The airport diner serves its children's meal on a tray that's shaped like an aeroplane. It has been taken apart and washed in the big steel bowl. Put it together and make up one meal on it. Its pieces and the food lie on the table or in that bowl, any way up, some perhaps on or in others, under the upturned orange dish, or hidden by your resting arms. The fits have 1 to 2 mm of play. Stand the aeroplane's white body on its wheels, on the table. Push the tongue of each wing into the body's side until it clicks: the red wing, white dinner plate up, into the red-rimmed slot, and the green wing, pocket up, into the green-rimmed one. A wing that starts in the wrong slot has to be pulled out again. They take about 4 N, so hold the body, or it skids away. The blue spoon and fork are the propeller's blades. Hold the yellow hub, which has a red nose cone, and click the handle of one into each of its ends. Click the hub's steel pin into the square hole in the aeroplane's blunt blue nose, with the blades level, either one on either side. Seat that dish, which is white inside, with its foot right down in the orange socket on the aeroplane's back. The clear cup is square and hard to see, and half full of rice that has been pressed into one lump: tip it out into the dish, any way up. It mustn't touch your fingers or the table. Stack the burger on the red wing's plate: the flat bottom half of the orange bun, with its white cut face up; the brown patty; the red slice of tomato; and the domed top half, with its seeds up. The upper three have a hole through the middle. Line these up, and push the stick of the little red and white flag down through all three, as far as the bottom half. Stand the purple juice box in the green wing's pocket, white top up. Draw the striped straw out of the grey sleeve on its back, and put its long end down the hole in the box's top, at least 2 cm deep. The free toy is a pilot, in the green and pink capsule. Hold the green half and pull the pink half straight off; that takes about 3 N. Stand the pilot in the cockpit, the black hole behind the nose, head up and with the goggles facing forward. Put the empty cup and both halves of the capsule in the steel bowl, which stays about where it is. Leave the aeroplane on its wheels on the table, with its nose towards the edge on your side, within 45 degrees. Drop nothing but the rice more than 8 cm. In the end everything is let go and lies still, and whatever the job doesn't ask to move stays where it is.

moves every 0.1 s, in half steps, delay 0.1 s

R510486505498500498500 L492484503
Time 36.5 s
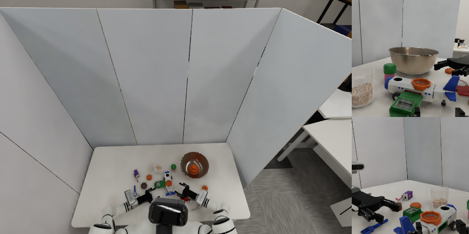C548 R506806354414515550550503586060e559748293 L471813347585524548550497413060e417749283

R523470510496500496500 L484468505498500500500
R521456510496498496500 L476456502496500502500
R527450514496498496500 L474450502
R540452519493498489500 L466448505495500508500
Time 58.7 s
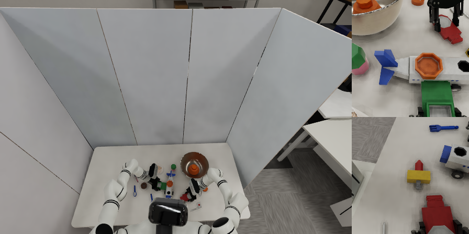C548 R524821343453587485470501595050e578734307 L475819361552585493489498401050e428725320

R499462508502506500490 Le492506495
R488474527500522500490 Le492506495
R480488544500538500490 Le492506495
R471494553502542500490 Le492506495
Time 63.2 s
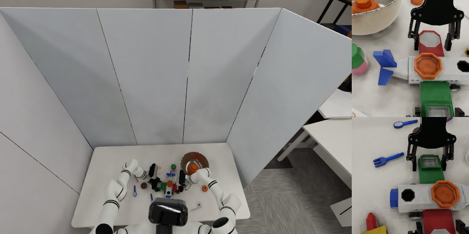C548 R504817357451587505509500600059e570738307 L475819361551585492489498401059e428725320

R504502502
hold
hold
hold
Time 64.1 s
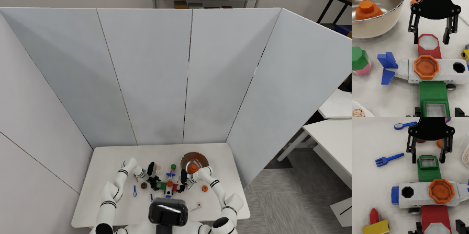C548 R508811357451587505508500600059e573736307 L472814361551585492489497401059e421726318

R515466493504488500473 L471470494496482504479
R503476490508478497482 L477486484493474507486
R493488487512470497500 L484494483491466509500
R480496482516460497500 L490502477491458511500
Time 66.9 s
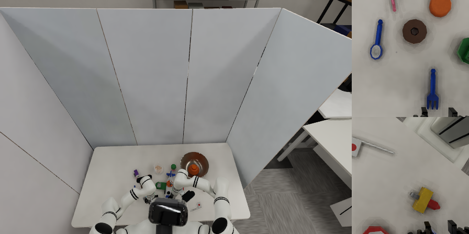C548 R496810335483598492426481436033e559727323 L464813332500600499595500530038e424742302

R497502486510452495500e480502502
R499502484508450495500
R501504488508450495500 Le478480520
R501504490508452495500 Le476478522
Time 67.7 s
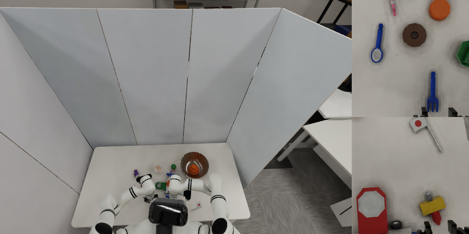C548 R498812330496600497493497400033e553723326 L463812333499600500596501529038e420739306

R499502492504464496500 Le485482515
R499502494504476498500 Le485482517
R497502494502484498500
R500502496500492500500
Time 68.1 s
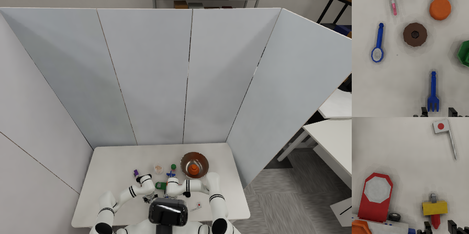C548 R498812330500600500515500401033e550722327 L463812333499600500596501529038e419737308

R498500496
hold
hold
hold
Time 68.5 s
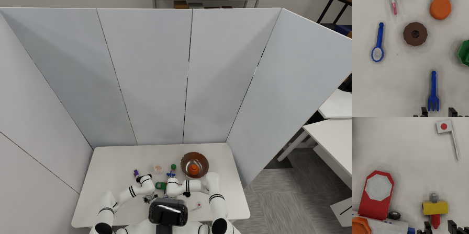C548 R498812330500600500517500402033e550722327 L463812333499600500596501529038e419736308

hold
hold
R498522496 L502522500
R497544494 L504544500500502498500
R498548496 L500548496
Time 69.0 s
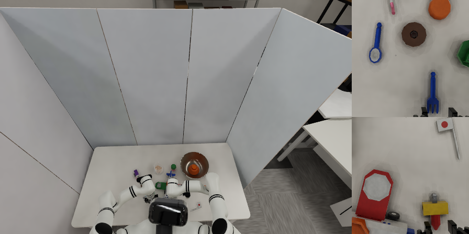C548 R498815329500600500518500402033e550723326 L464815333500600500596500529038e419737308

R498542498 L500542496
R498530498 L500532498
R500520498 L500522498e499494506
R500512500 L500512498e495490510
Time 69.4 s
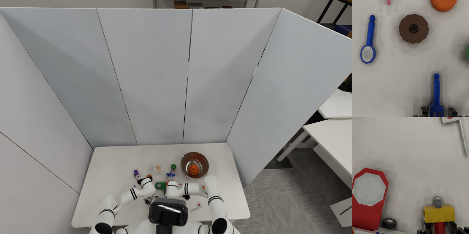C548 R498823329500600499518500402033e549726324 L464823333501600500596500528038e419738306

R500506502 L496504502
R500502500500500500468 L496502502500500502470
R500500500500500500468e497488508 L498502500500498502470
R500500500500500500480e497488508 L500502498500498500482
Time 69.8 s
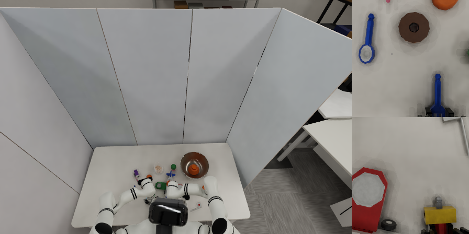C548 R498824329500600499518499402019e548727324 L464824333500600500596500529024e418737307

R500500502500500500485 L498502498500500500488e497494506
R500500502500500500485 L498502498500500500488e497494506
R500500502500500500485 L498500498498500500488
hold
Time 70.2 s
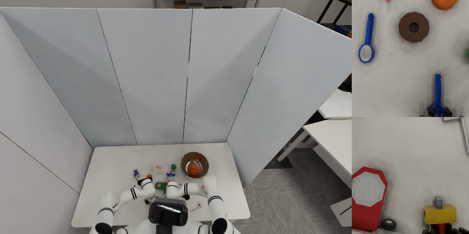C548 R498824329500600499518499402017e548726325 L464824333500600500596499528021e418737308

hold
hold
hold
hold
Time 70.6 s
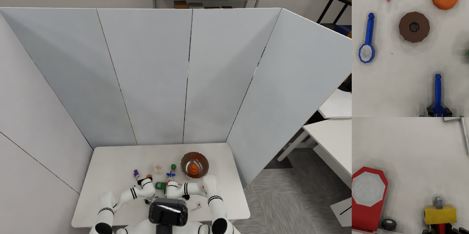C548 R498824329500600499518499402017e548725325 L464824333500600500596500529021e418736308

R500486500 L500488500
R500474500 L500474500
R498460496500496504490 L501458506506504495490
R497452492499492508490 L499450508507506493490
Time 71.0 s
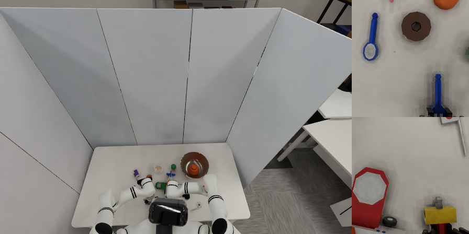C548 R498820328499600499518499402017e550724326 L464820332500600499596500528021e416736308

R490450483496482522490 L489446511514512481490
R488452475495474535490 L485442515523520470490
R488452475496474541490 L473446514525520468490
R486450481498476540490 L473448514525520470490
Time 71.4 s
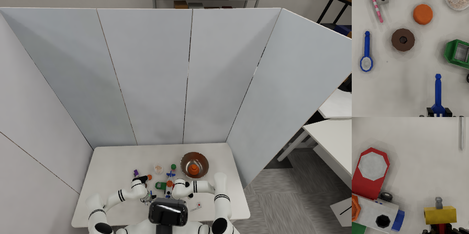C548 R494810324480598495534502406017e562721326 L463809334517598510597481514021e402733302

R485448485500478542490 L475450512526522472490
R483446489500480544490 L479450512528526471490
R486446495502482544490 L485454509528530475490
R486444499506484546490e571510440 L489456509528532481490
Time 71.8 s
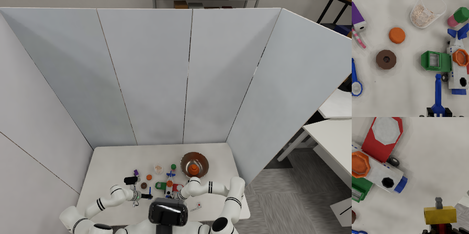C548 R490800320455589489548513413017e578719320 L461800336539590521592462492021e386728288

R486444503508488545490e560518432 L501460508529534483490
R488446503506490546490 L507464507529534485490e479480462
R491444511510490545490 L513472507529534487490e489490469
R491442513512492545490 L521474506529534485490
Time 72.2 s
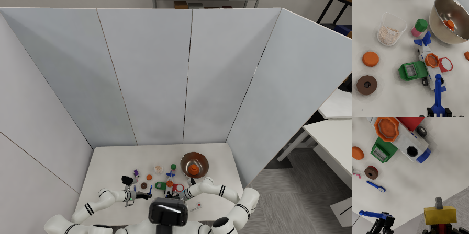C548 R486786321427567487551541424017e591723306 L461791337557578526578457454021e378721277

R493442515514494545490 L528476504526532482490
R493442515514496545490 L532480503524530480490
R496442518516496545490 L544480500524530472490
R498440520518498547490e468552457 L554478501523530466490
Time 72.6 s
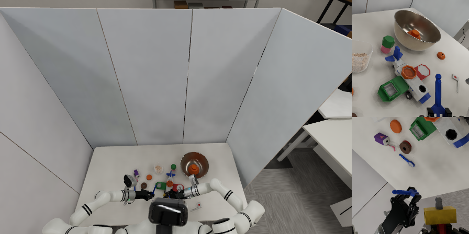C548 R485774326410542489538566435017e592730294 L467787337573564523557462427021e378723275

R504438526522500544490e463548463 L558480497519526464490
R506440524524500544490 L558480497515522465490
R512440527526504542490 L560482497515522463490
R517440531528506542490 L566480498516526458490
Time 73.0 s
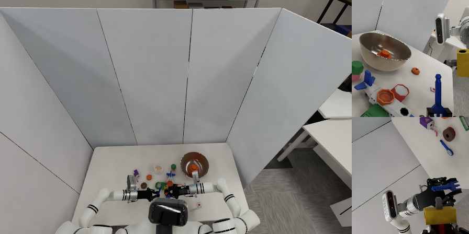C548 R487762332401513495514586450017e586738289 L477785336590542515531464412021e388734276

R516448527525506534490 L568476498514526459490
R514456521521504528490 L568472500515524461490
R509466515516502521490 L549464504510516475490
R505476512509502515490 L531458507505508488490
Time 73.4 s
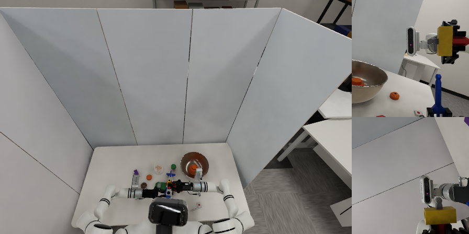C548 R491752338400492499492594466017e581742289 L489781335599517502507469405021e401742287

R502486504505502508490 L511466513504502496490
R500494500 L505476510
L501486508
L499496506
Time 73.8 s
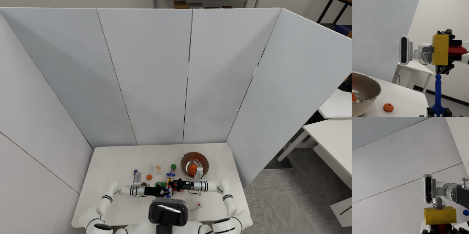C548 R492750339401487500488594469017e579742290 L491775336599513499503469405021e403741290

L500498504
L500498504
L500498504
L498500504
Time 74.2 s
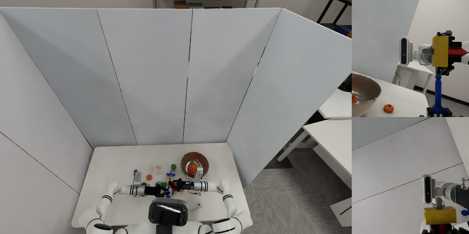C548 R492750339401487500488594469017e579742290 L492775337599513499503469405021e403741290

hold
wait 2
L500496502502498500490
L502490504504498500490
L502488504
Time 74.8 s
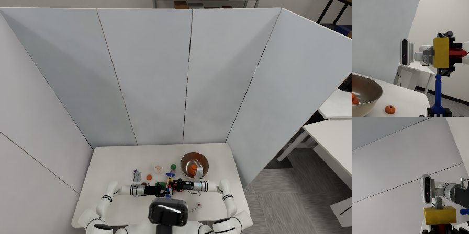C548 R492750339401487500487594469017e579742290 L492774337599513500504471404021e402741290

L500490504504498502490
L500488504
L500488504
L500488504
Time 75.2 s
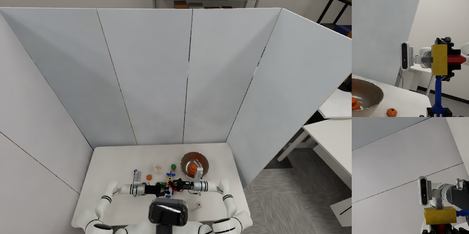C548 R492750339401487500487594469017e579742290 L492772338599513502505473404021e401741288

L500488504
L500486504
L502484504
L502484504
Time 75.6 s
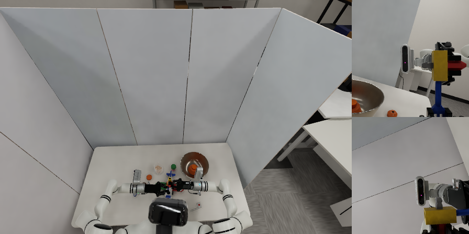C548 R492750339401487500487594469017e579742290 L492770339599514502506473404021e400740288

L502484504
L502490502
L502494500
hold
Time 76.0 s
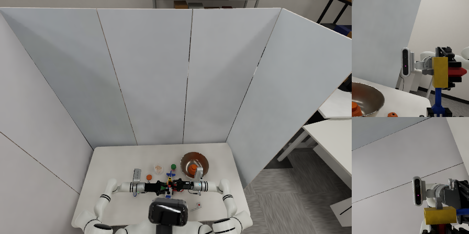C548 R492750339401487500487594469017e579742290 L492768340599514502506473404021e400740289

hold
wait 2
L502498500500500500516
L502498500500500500516
L500500500500500500512
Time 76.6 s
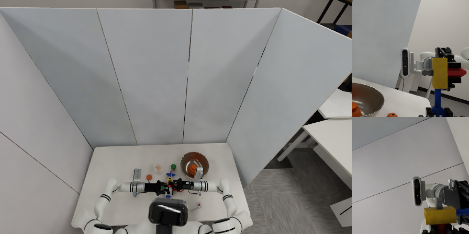C548 R492750339401487500487594469017e579742290 L492767340599514502506473404028e400740289

hold
hold
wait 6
L488498499
L474496498
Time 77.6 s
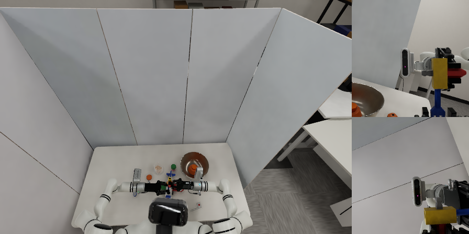C548 R492750339401487500487594469017e579742290 L492767340599514502505473404035e399740289

L460494500
L452496500
L450498500498498500500
L452500500496494502500
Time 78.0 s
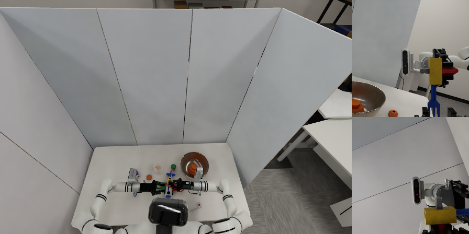C548 R492750339401487500487594469017e579742290 L484766339599514502506473404035e396738287

L452516502491484511500
L450530504485474517500
L448542505482466524500
L448550503480464528500
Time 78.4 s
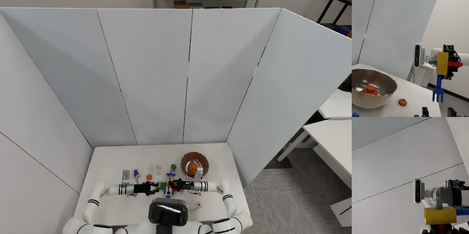C548 R492750339401487500487594469017e579742290 L475770341596523514521466408035e390736279

L448552503480464528500
L448550503480462528500
L448548503480462528500
L448548503480464528500
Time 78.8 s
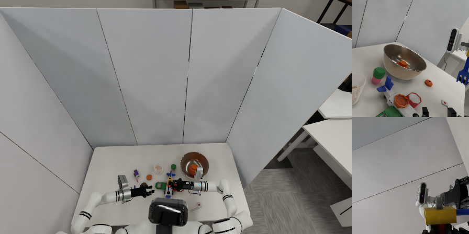C548 R492750339401487500487594469017e579742290 L466778342586541531548460422035e384731265

L446548505482464528500
L446546505485466529500
L448544505485466529500
L451538510487470531500
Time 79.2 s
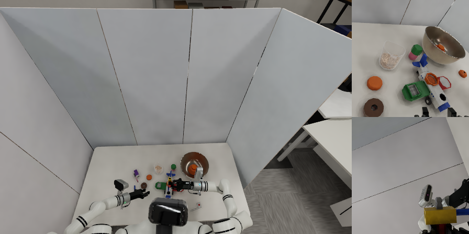C548 R492750339401487500487594469017e579742290 L455790342562565545577460451035e378722261

L453542508485468531500
L454544506485466529500
L458544504482466526500
L460540505480466526500
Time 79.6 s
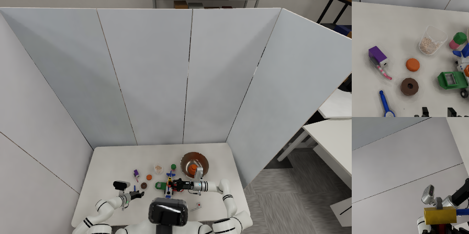C548 R492750339401487500487594469017e579742290 L443800343534582547594474478035e384731262

L462538507480464526500e566562544
L464538507482466524500e569554552
L472534504484470520500
L476526506487476517500
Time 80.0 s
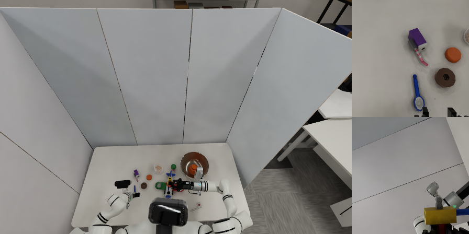C548 R492750339401487500487594469017e579742290 L434809343506592539599491506035e396742270

L488518505491484513500
L490514503493488509500
L498506502496494502500e498496520
Le491492511
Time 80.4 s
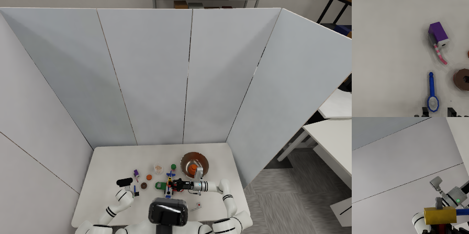C548 R492750339401487500487594469017e579742290 L430813344494594533598500518035e402745277

hold
hold
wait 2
L501520506
L501540514
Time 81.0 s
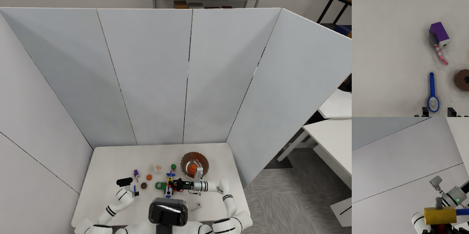C548 R492750339401487500487594469017e579742290 L430813344494594533598500519035e401744278

L501544512
L501538512
L501526510e489492515
L501518508e485488517
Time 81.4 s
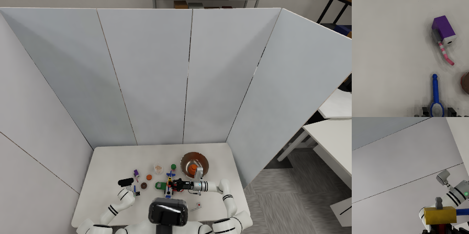C548 R492750339401487500487594469017e579742290 L430821347494594532598500519035e402745279

L495508508
L496504502
L500500500500500500473
L500500500500500500473e493494507
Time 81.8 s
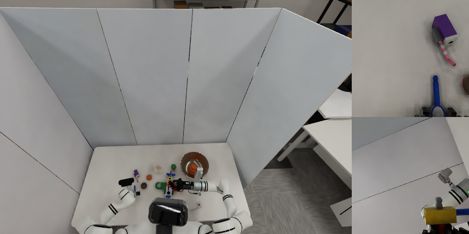C548 R492750339401487500487594469017e579742290 L430823348494594533598500519030e401743281

L500500500500500500483e493494507
L500500500500500500486
L500500500500500500486
L500500500500500500486
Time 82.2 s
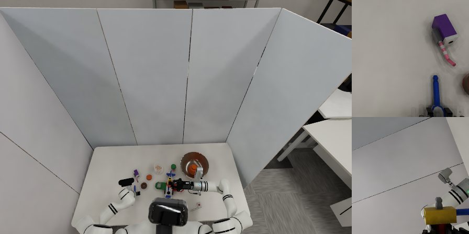C548 R492750339401487500487594469017e579742290 L430823348494594533598500519022e400743281

hold
hold
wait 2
R498510504514502497490 L500486500
R497518508528504494490 L500472500
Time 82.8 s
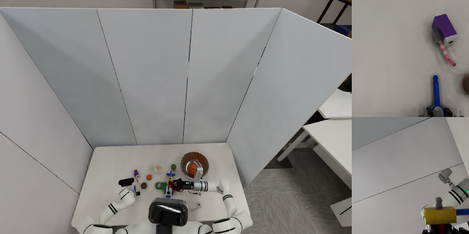C548 R492750339401487500488595472017e579742290 L430823348494594533598500519022e400742282

R493524513538508493490 L506456499500500496490
R493528517543510490490 L510450497499500490490
R493532517545510490490 L531444489496502472490
R493530517547510490490 L548442480490504457490
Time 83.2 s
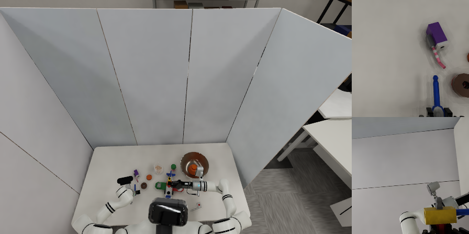C548 R491756341400493502493600501017e578743290 L433814347501595532598493518022e397740282

R493532517545512490490 L552442475487504449490
R493530517545512490490e479516484 L552442475487504449490
R491530517545510490490 L552442473490502451490
R489530513545510490490 L554442473488502451490
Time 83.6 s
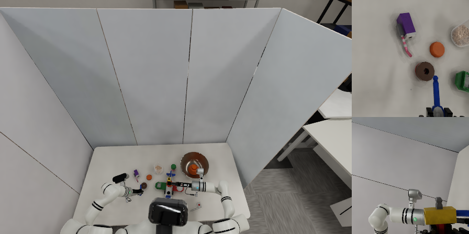C548 R490762345400499509503593536017e575745288 L445801343536590523590460516022e389736278

R493530515543510490490 L554444475487502449490
R493530517545510490490 L556440477487502449490
R494530519545512490490 L556440475487502449490
R493532517545512490490 L558440475487502449490
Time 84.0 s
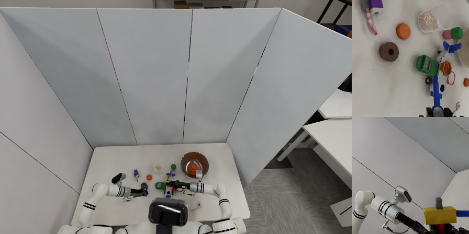C548 R489768348401503516512577563017e571747286 L455791338564576516573434518022e388734275

R493532517545512492490 L558440475487502449490
R491530517543510492490 L560438475487504447490
R493526513536508493490 L560436477487504447490
R493520511530508493490 L560436477487504447490
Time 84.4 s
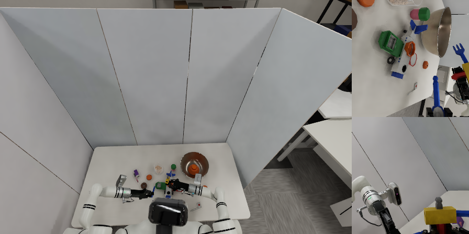C548 R488775352403503525524546585017e566749284 L468777332589544508541412524022e392739273

R495514508522506496490 L560436479489504449490
R497510506514504497490 L559436481489504449490
R498502504506502499490e510496503 L542462502493502468490
Re516496503 L526490524497500486490
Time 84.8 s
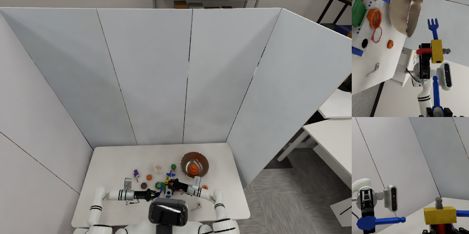C548 R486778353404502529528533590017e564750283 L480765329599512503511405530022e400744275

R505500506 L514502527
R502500504 L510502521
L505500512
L502498504
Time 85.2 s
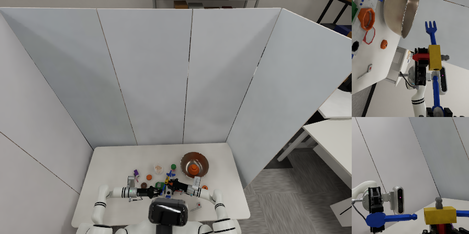C548 R487778353404502529528533590017e566750284 L482765333600508503507405531022e403745279

hold
hold
L501500506
L503502510
L503502510500502498490
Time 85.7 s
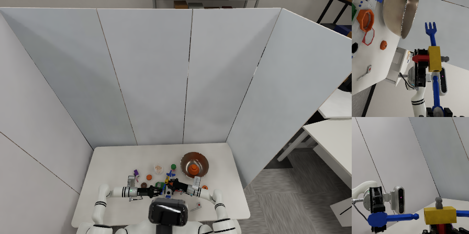C548 R487778353404501529528533590017e566750284 L483766334600508503507405531022e403745280

L503502510
L505500512
L505500512
L505502512
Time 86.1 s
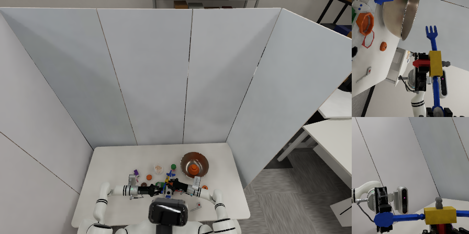C548 R487778353404502529528533590017e566750284 L483766336600508502507405531022e404744284

L505504514
L505504512
L503504512
L503504508
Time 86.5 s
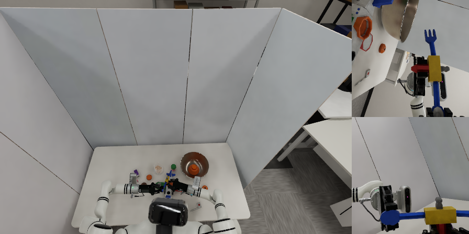C548 R487778353404502529528533590017e566750284 L484767338600507502506405531022e405744286

L503504508
L503504510
L503504508
hold
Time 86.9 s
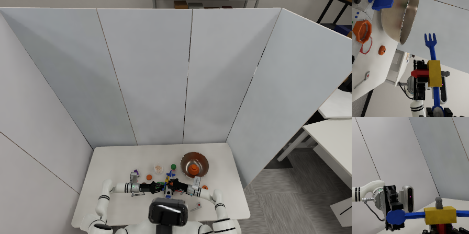C548 R487778353404502529528533590017e566750284 L485768340600507502506405531022e406743289

hold
hold
hold
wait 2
L500500500500500500515
